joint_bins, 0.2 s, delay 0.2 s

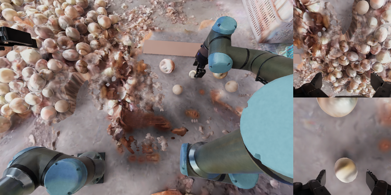R joints 78 -80 121 -131 -90 -95, 488 -275 63, 0 0 -100, -99 12 0, 76. L joints 73 -127 112 -105 -82 -16, 374 375 428, 51 0 -86, -4 100 -2, 88. Camera 92 25 735, 34 -2 -94, -4 -100 0

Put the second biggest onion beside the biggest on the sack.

128 133 131 120 128 128 221 128 128 128 128 128 128 255
